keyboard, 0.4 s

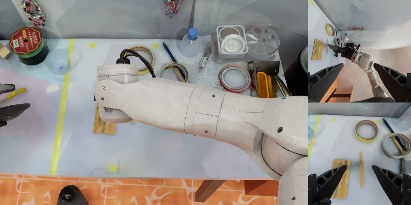R -68 769 362, -1 91 41, 100 0 3, 71. L -273 583 273, 96 -2 29, -2 -100 -1, 82. Camera 814, 0 91 42, 100 0 0

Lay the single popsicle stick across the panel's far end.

R> d8 f9 w2 i1 q1
